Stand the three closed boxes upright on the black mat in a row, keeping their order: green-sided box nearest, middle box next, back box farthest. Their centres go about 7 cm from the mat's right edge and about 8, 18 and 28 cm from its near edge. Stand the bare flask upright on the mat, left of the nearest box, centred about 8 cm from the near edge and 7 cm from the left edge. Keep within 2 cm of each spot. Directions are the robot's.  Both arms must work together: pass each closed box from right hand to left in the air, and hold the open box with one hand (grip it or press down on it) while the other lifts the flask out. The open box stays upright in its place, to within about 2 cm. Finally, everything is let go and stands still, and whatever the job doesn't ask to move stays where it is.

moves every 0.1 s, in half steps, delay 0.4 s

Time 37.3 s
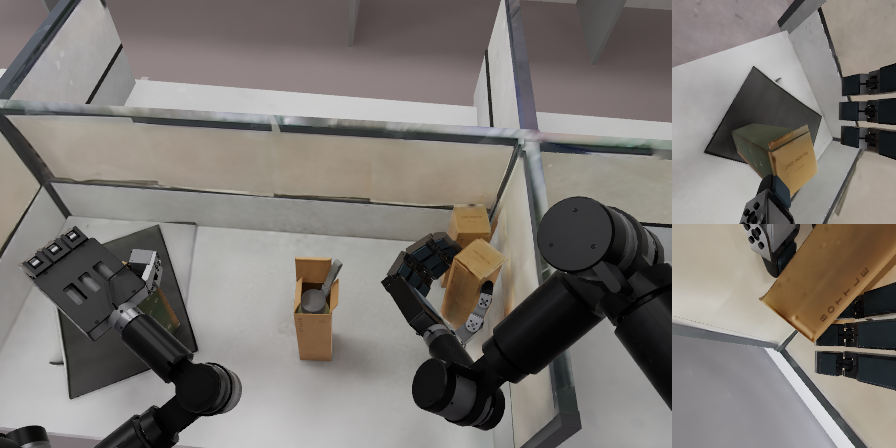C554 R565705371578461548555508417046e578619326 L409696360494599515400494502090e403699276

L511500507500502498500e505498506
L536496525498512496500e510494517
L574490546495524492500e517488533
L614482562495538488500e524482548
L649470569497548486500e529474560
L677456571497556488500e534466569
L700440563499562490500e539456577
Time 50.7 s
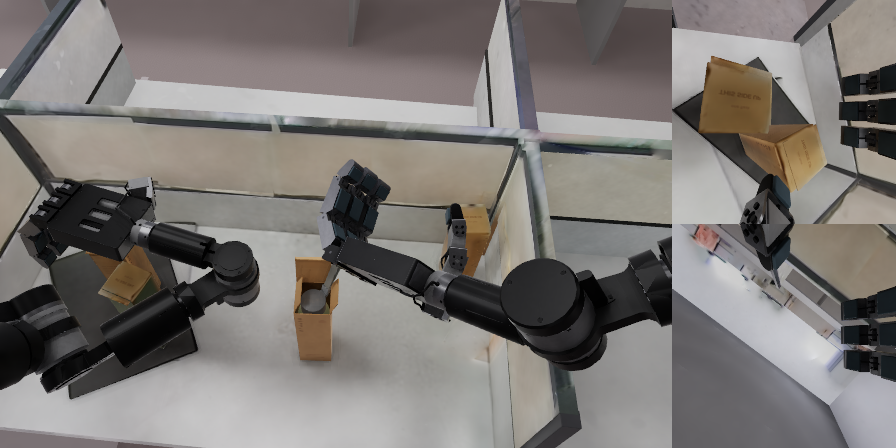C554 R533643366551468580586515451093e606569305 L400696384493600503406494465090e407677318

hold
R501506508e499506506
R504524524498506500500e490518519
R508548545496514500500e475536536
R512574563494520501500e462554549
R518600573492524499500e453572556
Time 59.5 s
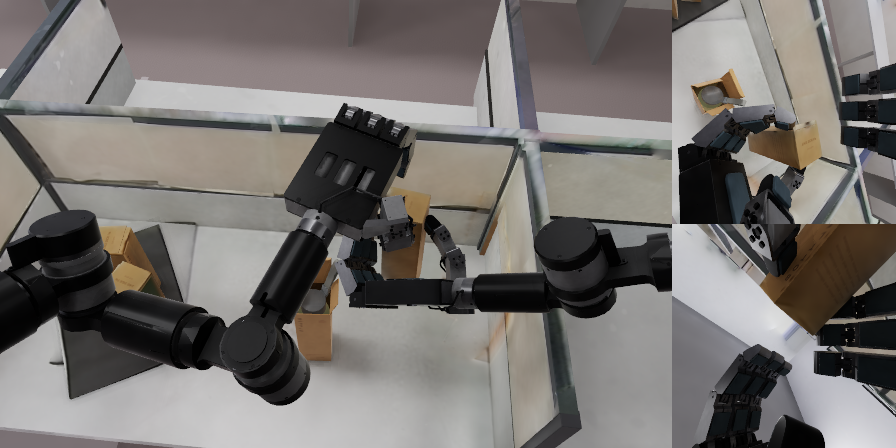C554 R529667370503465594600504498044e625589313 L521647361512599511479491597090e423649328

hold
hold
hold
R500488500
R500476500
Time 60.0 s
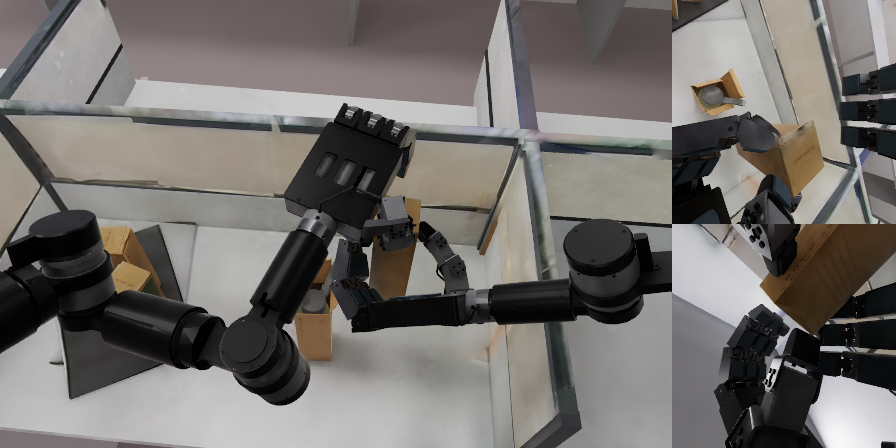C554 R526659361493462592599509511044e631587309 L521647361512599511479491597090e423649328

R502472502502502500500 Le506530481
R502474502 Le508540477
R502476502 L502504498
R500478500502502500500
R500482500
R500484500 Le508530479
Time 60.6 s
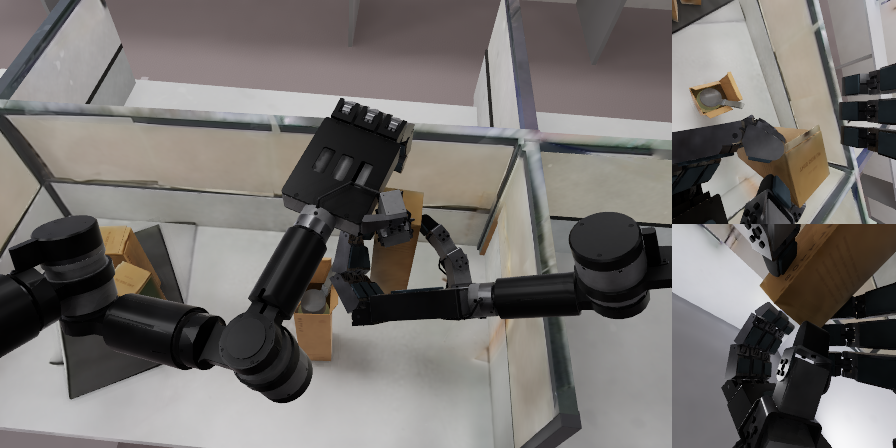C554 R526655362494462592599509510044e631584307 L520645362512599512478491597090e423650327

R500484500 Le508530477
R500486500
R498494496 L500500502500500500475
R495500492 L498498502500498500475
R495500494
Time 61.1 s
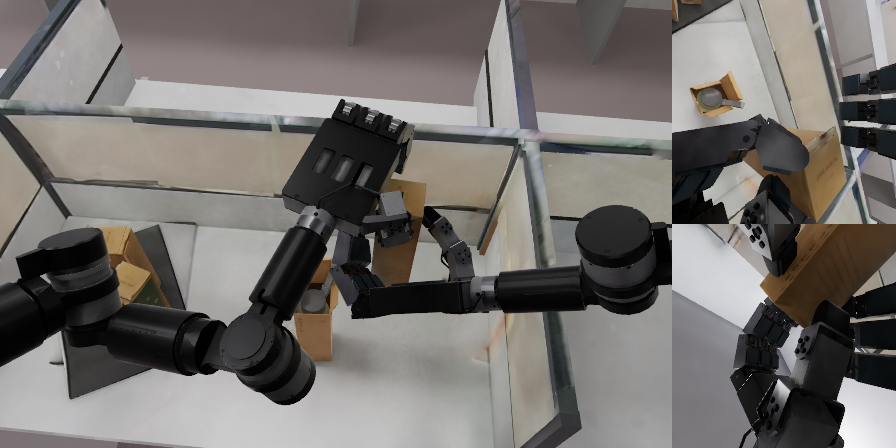C554 R526650362495461592599509509044e630579304 L520646362512599512478491597090e424654325

R495500494
R495500494 Le503516490
R495500494 Le503516488
R498500496 L500502500500500500477
L500500500500500500477
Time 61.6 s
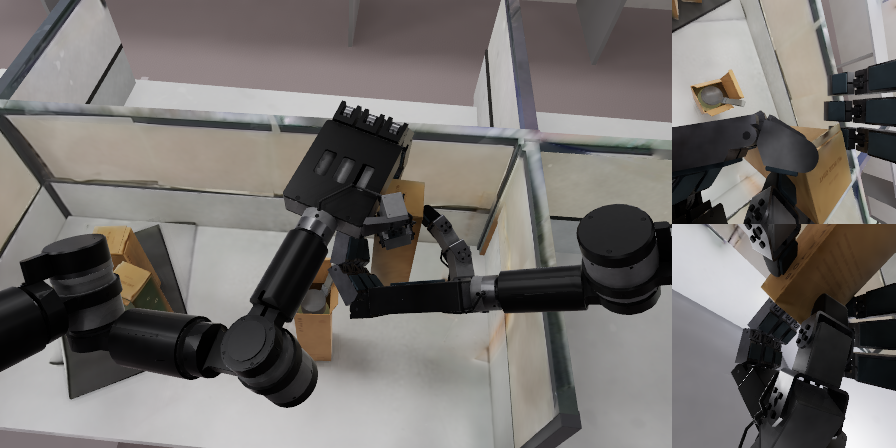C554 R526649361495461592599509509044e630578303 L520646362512599512478491597064e425656324

hold
hold
hold
hold
hold
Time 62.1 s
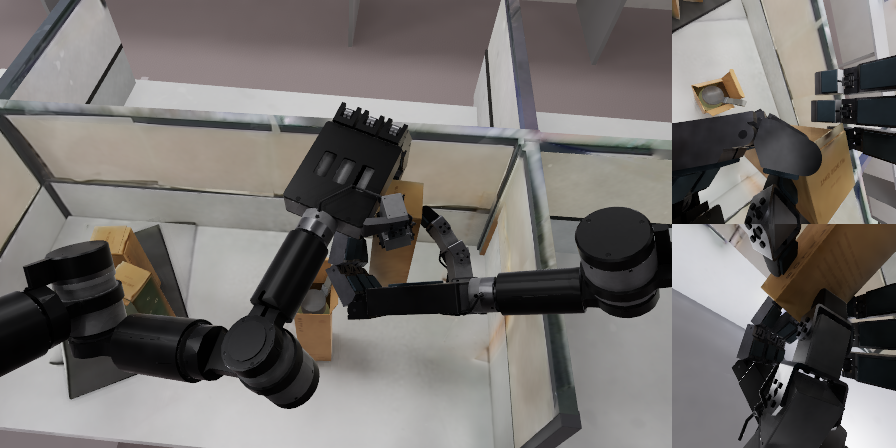C554 R525648360496460592599509508044e629578303 L520647362512599511478492597042e425657322

hold
R504490500502502500540 L500490500
R508478499502502500540 L500478500
R504482500500500500524 L502484498
R502492502500500500510 L502492500
hold
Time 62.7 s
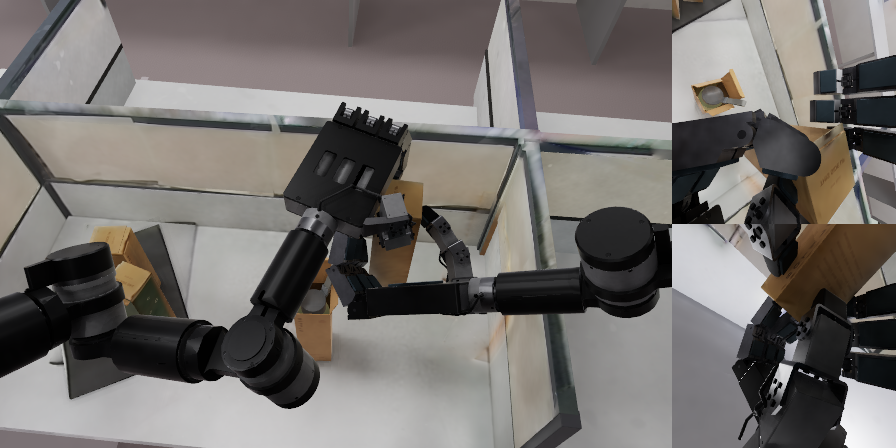C554 R525648360496460592599509509044e629578303 L520647362512599511478492597042e425658322

hold
hold
hold
hold
R500538472496496496500e499512510
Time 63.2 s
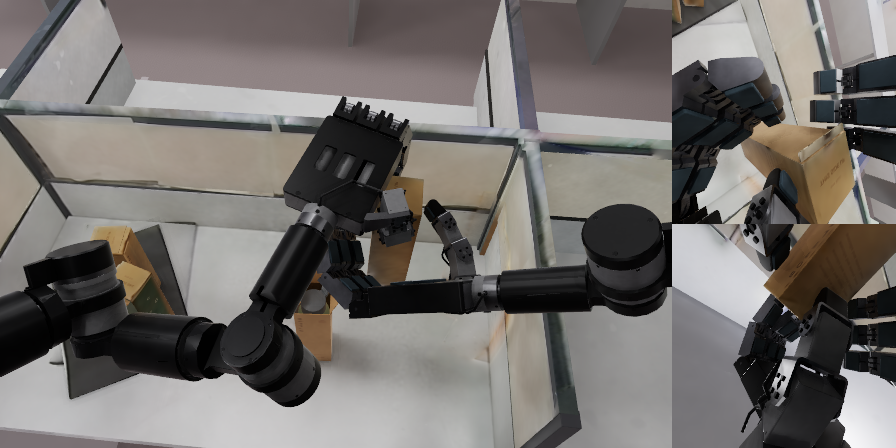C554 R525645360495460591599509509092e629576302 L520644362511599511478492597042e426657322

R504610405487490489500e503544534
R509646351479486486500e504568546
R511608371483488491500e505560536
R507544443492496497500e503528516
R499504492
hold
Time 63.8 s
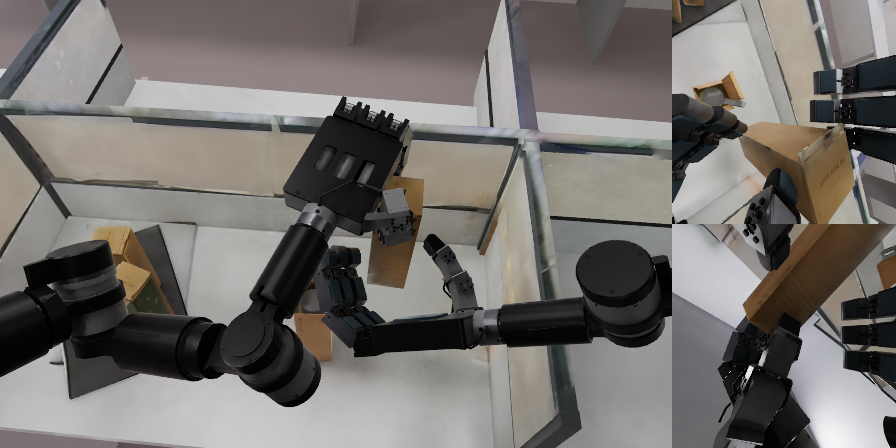C554 R526659347489466593599504513092e629580305 L520644362511599511478492597042e426657322

hold
hold
hold
L491492511500496496500e500502500
L465472541497480488500e504504496
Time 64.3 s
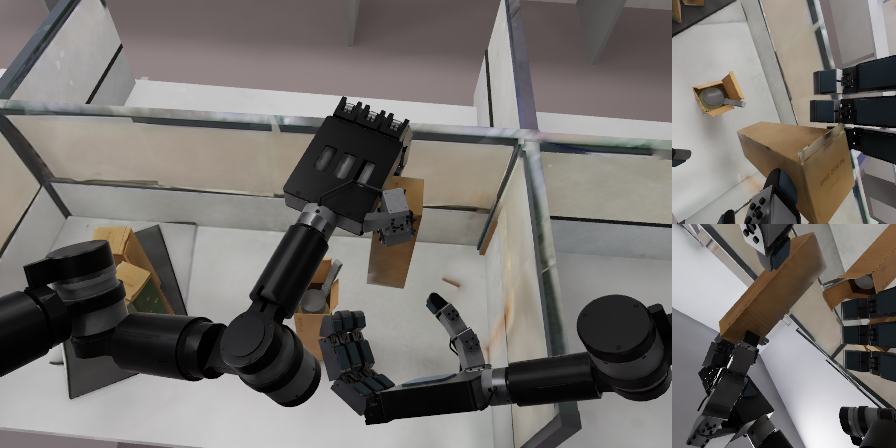C554 R527669335485472595599502517092e630587309 L520644362511599511478492597042e426657322

L430454576494462480500e511506489
L392450600492448475500e513508485
L364460602490440473500e515510483
L352478593488438475500e515508483
L356496575486442479500e515506485
L378506551486452483500e511504489
L424508527491470491500e507502493
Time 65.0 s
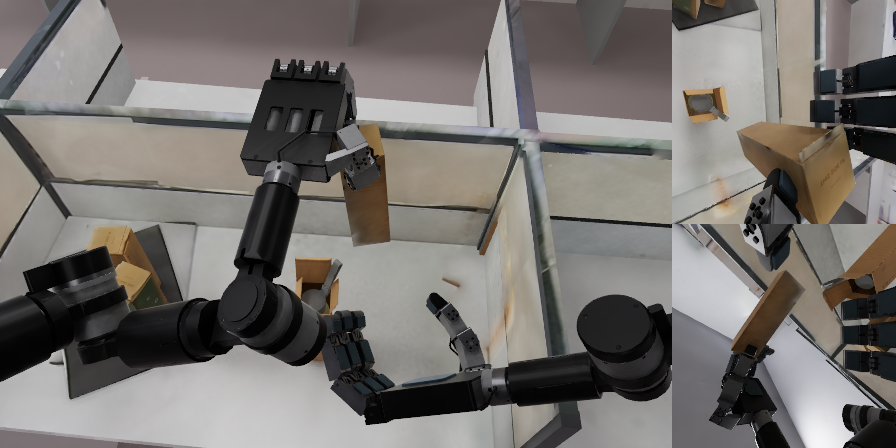C554 R527669335485472595599502517092e630587309 L507635376522597512455499589042e428657320

L471504509498488496500e502502498
L496500502
hold
hold
hold
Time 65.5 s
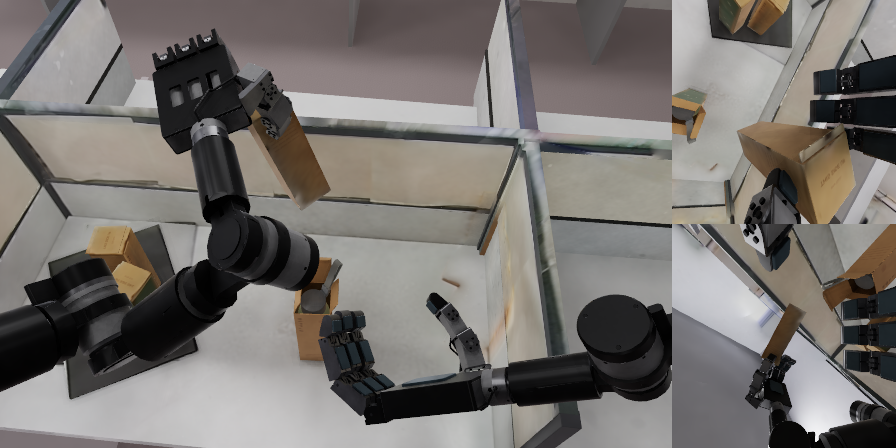C554 R527669335485472595599502517092e630587309 L474633393532594514421518558042e431659317

hold
L481522514498494500500e494510499
L428576548490476499500e480534496
L352644581484454503500e461560489
L285702587481438512500e440584481
L239726565482432522500e427592474
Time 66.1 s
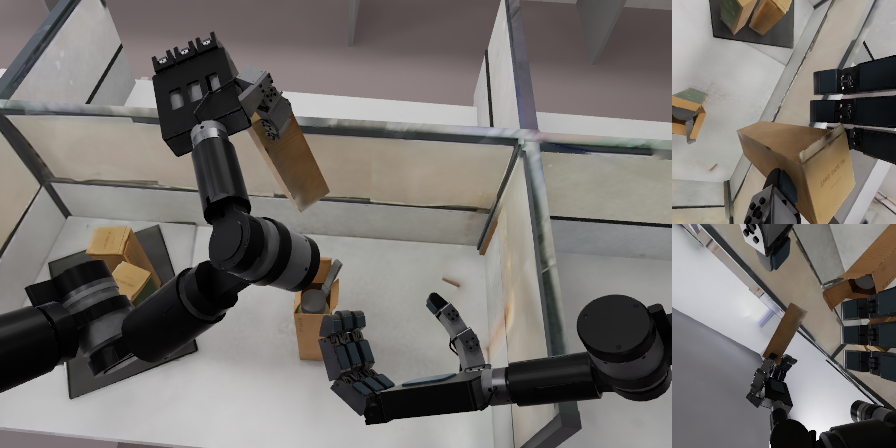C554 R527669335485472595599502517092e630587309 L474634393533593514420519558042e430661317

L338636526489462517500e454554482
L336622504492466523500e452552478
L285644497492458529500e437560471
L277644475487458533500e433556472
L364578478494476523500e458534482
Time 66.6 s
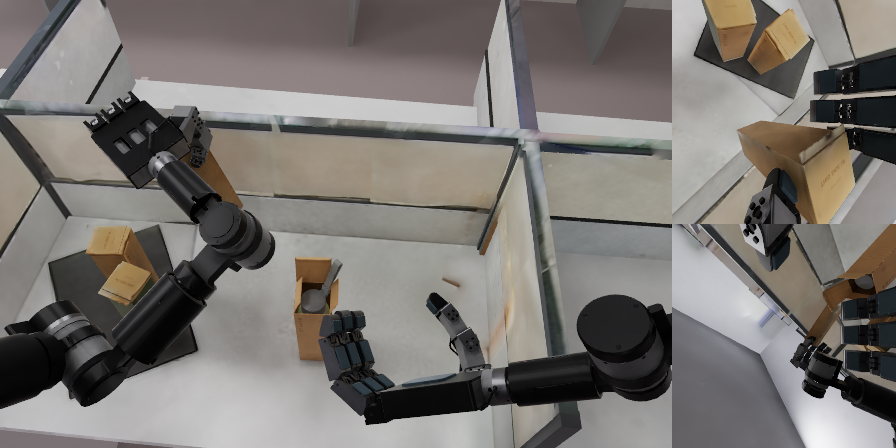C554 R527669335485472595599502517092e630587309 L433672410521597515403518518042e420675314

L447526491497492510500e483514491
L490504499
hold
hold
hold
